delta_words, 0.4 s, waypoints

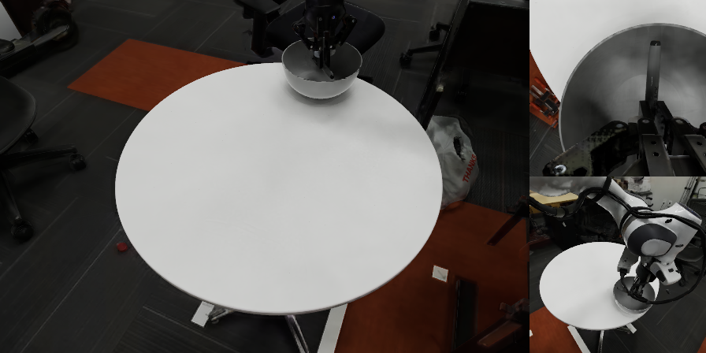R 111 427 661, 5 97 -24, -99 1 -16, 11. Camera 492, -3 78 63, 100 3 0

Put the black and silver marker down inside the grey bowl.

R left 2 down 17 near 3 tipaway 1 tipleft 1 close 11
